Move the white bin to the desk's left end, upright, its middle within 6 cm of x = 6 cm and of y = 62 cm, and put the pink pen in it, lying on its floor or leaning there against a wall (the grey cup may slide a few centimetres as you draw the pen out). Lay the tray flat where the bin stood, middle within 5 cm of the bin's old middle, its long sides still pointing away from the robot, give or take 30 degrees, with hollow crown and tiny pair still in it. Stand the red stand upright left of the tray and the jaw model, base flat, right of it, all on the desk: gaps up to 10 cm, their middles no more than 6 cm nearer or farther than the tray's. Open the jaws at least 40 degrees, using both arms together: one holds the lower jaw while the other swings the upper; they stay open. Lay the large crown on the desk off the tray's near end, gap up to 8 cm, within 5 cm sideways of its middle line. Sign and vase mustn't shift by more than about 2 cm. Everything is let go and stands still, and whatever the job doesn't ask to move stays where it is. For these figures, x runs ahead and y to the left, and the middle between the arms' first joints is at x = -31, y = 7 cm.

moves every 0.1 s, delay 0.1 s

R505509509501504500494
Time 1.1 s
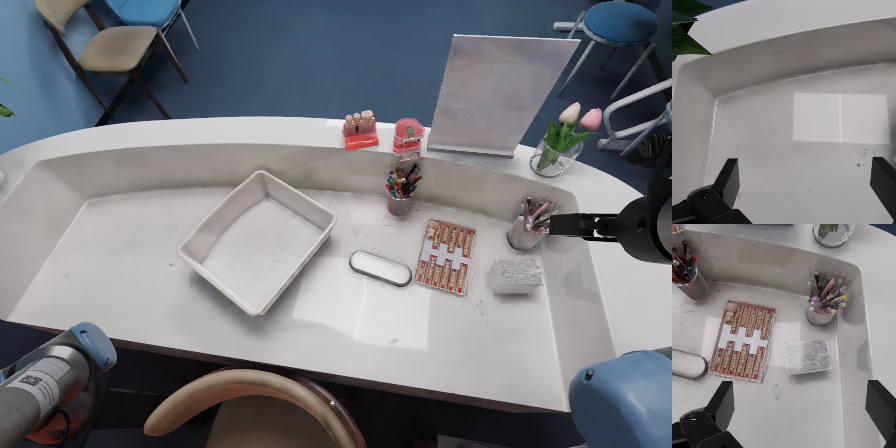C560 R590616313507588547599500487087 L327614352506588548599501486088

R510518517501508501494
R517530529502513501484
R520535533502515502490
R521539537503516502481
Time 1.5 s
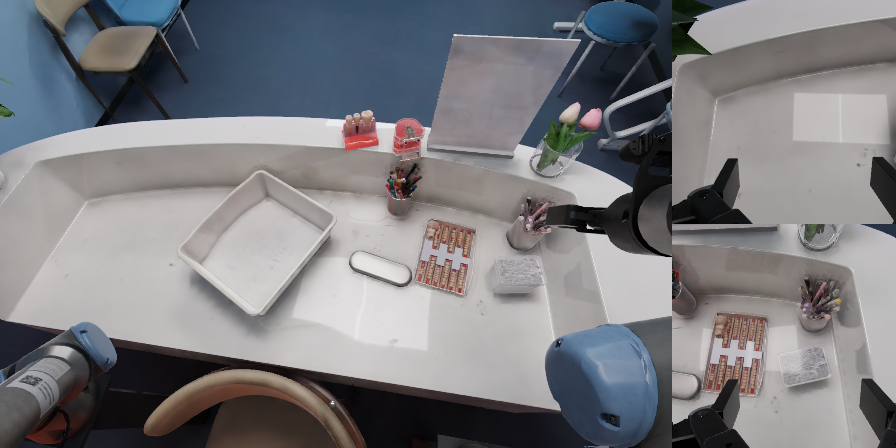C560 R595625321512587548596501473072 L327614352506588548599501486088

R521539537503516502490
R521539537503516502481
R522540537503516502490
R522540536503517502481
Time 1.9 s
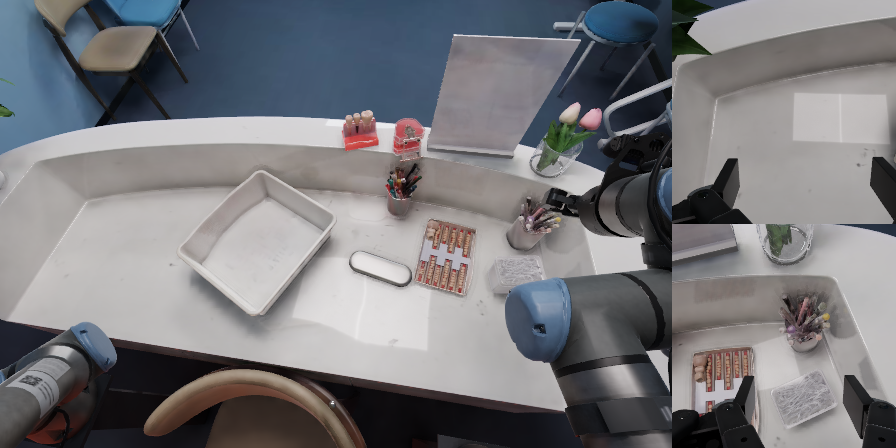C560 R602640335519586548589506454052 L327614352506588548599501486088

R522540536502517501490
R521539536502517501480
R521540536503516502489
R519539533503512502487
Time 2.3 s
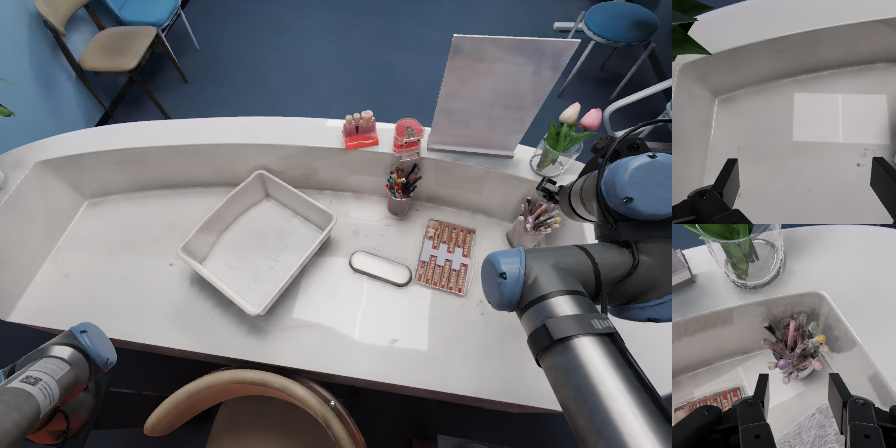C560 R610654348528585546577509437033 L327614352506588548599501486088

R518539529501508501500
R515536523500503500500
R513532520
R508519511
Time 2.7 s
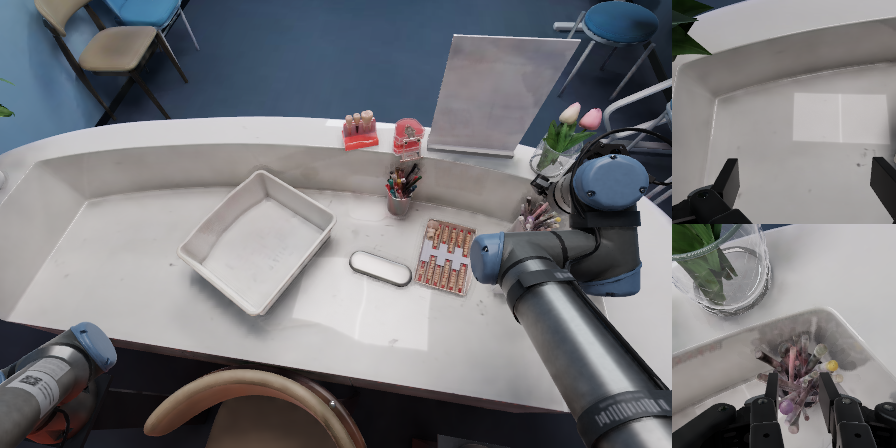C560 R616667358530584545573511432029 L327614352506588548599501486088

R503509504
hold
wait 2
R503509505500500500495
R506517510500500500495
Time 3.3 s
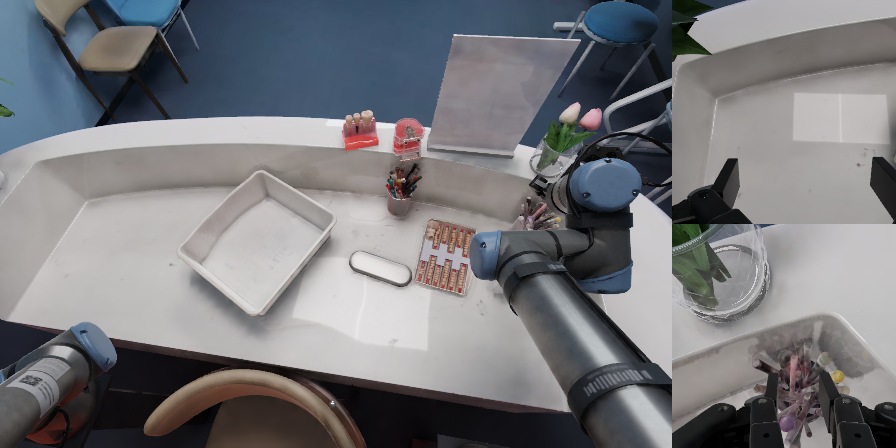C560 R617670359530584545573511432029 L327614352506588548599501486088

R509524514499500500491
R509522514499500500495
R507516511500500500495
R505511507
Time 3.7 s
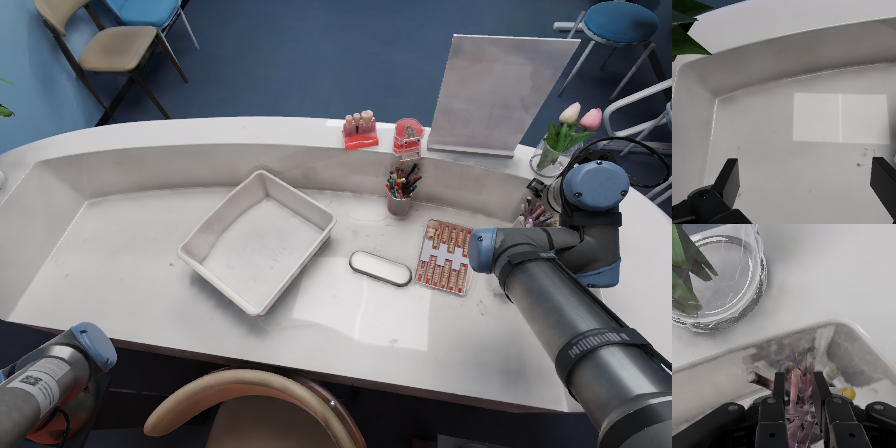C560 R620678364530585544573510432020 L327614352506588548599501486088

R503507505
R503508504
R502505503
R501502502
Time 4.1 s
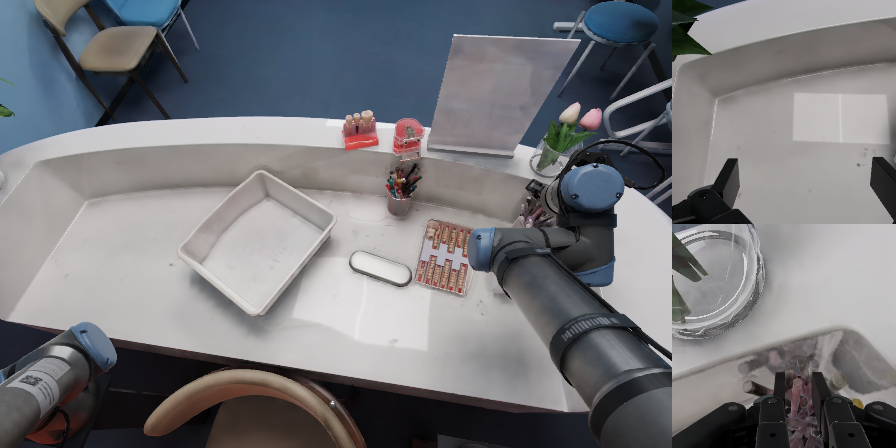C560 R621681365530585544573510432020 L327614352506588548599501486088

R500499502500500499480
R500499501500500499480
R500499501500500500480
R500500500500500500495
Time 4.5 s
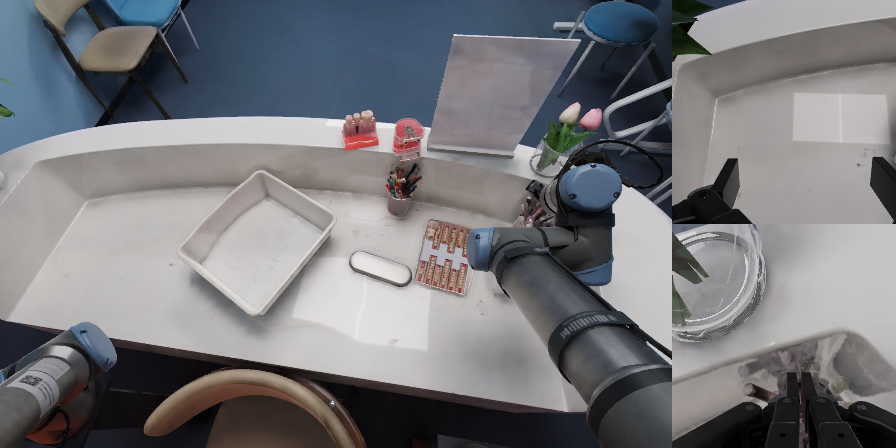C560 R621681365530584544573510432004 L327614352506588548599501486088

R500500500500500500495
R500500500500500500495
R500495500500500499495
R501490500501500498495
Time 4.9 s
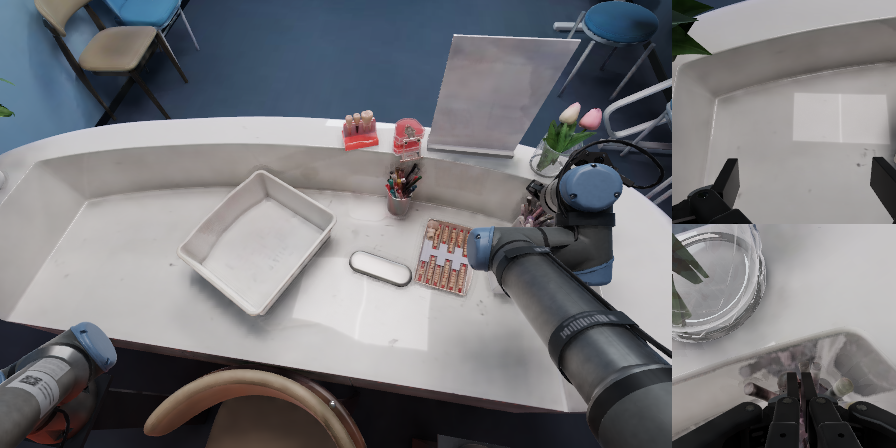C560 R621681365530584544573510432004 L327614352506588548599501486088

R501485501501500497495
R501485501502500497495
R500490501
R501495500
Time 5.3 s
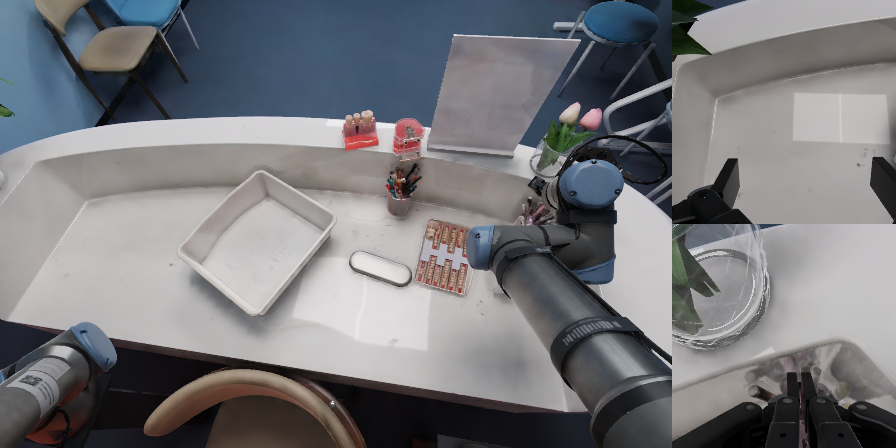C560 R621676365533583546573508432004 L327614352506588548599501486088

hold
hold
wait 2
R501487500501500498495
R502476501502500496495
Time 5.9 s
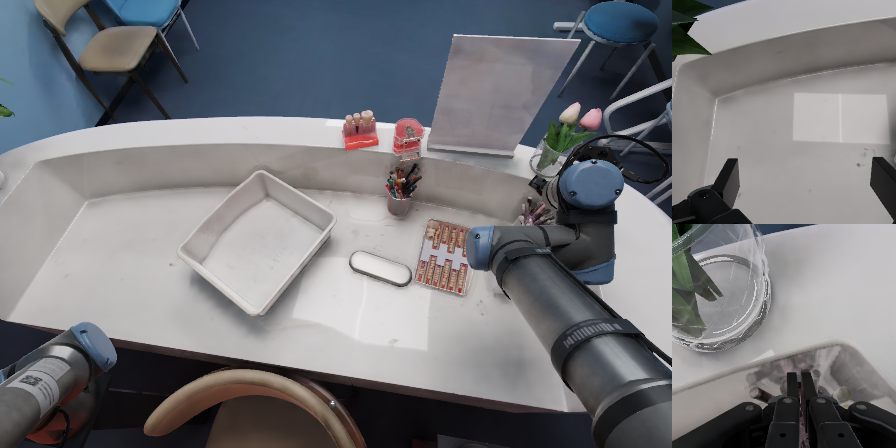C560 R621675365534582546573508432004 L327614352506588548599501486088

R504463503502500496495
R505459504502500497495
R508449505
R510444505
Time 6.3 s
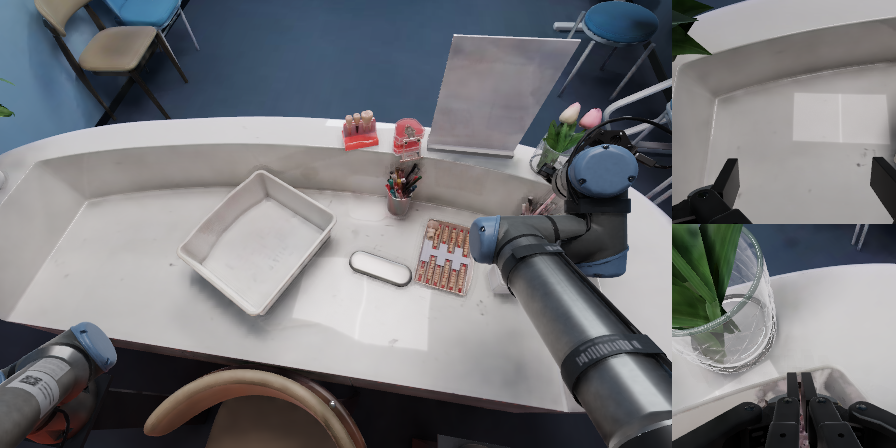C560 R623661366537580548573507432004 L327614352506588548599501486088

R509440506
R507441505
R480458498492500506495
R454474490485500512495
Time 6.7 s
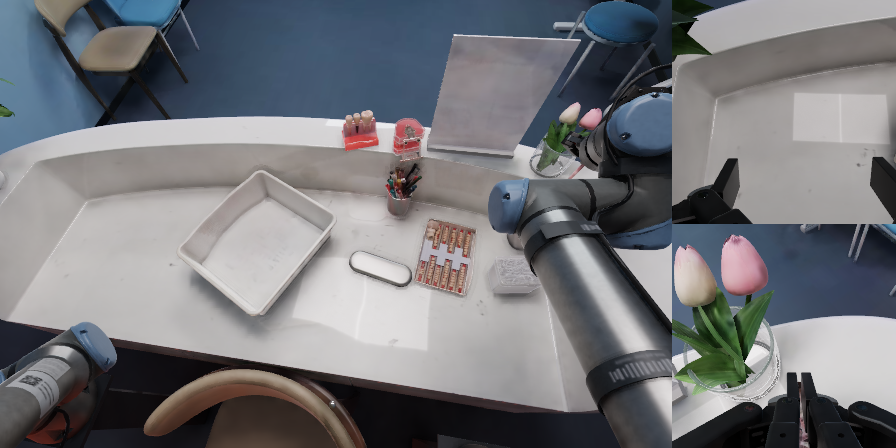C560 R625641368536581546573506432004 L327614352506588548599501486088

R430489484480500516495
R427492483480500516495
R424497485479500515495
R423501488479500515495
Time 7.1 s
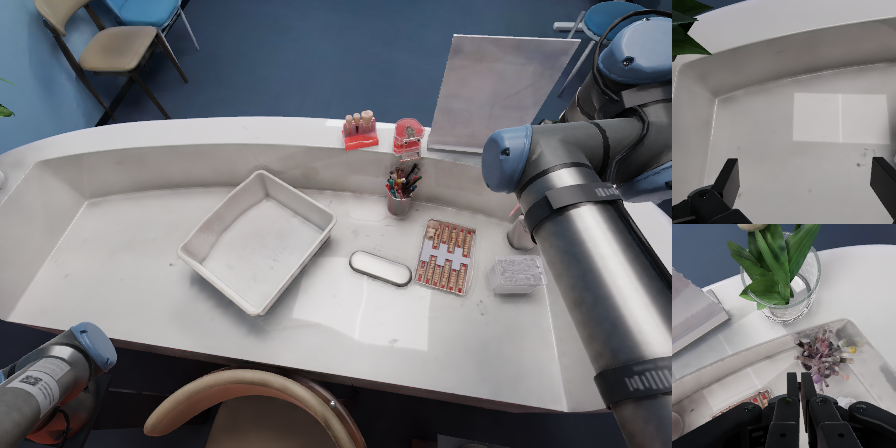C560 R598637361518596522572503431004 L327614352506588548599501486088

R423507492483500513495
R424509494486501512495
R424514498490502509495
R425516500492503508495
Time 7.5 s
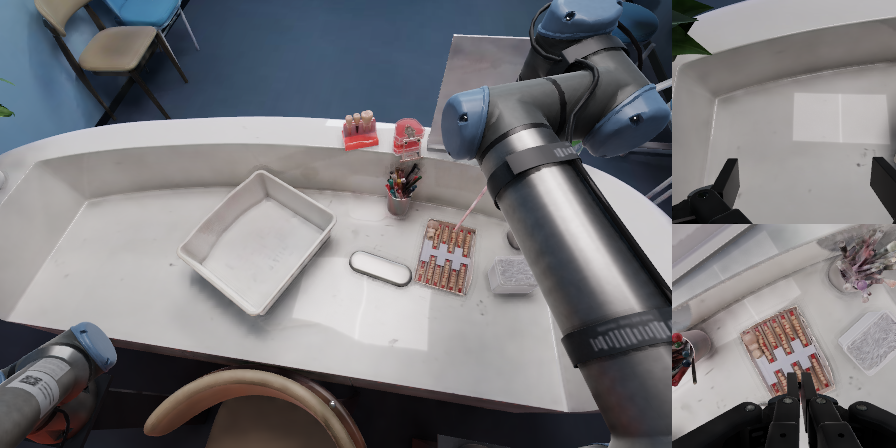C560 R570640359502600503571500430004 L327614352506588548599501486088

R425520503494503506495
R427521504494503506495
R426522506494503506495
R427522506494503507495
